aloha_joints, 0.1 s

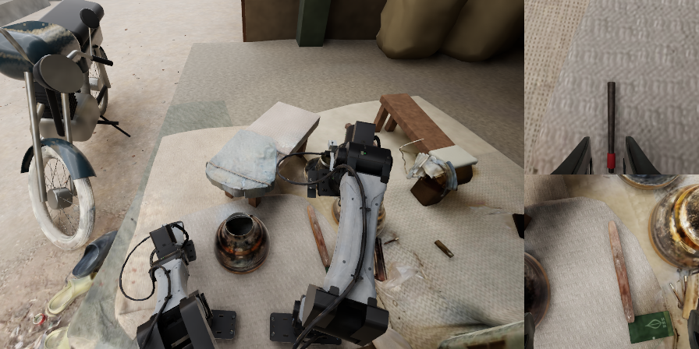R joints -14 78 100 -85 -6 -12, 276 -199 313, 46 0 -89, -1 -100 0, 98. L joints 33 55 16 -15 7 10, 211 262 33, 55 22 -81, 36 -93 -1, 22. Camera -120 -28 802, 67 3 -74, 5 -100 1
[0.575, 0.967, 0.282, -0.265, 0.116, 0.172, 0.23, -0.243, 1.364, 1.739, -1.481, -0.110, -0.210, 1.00]

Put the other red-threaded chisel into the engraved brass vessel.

[0.580, 1.028, 0.238, -0.178, 0.144, 0.192, 0.24, -0.243, 1.364, 1.739, -1.481, -0.110, -0.210, 1.00]
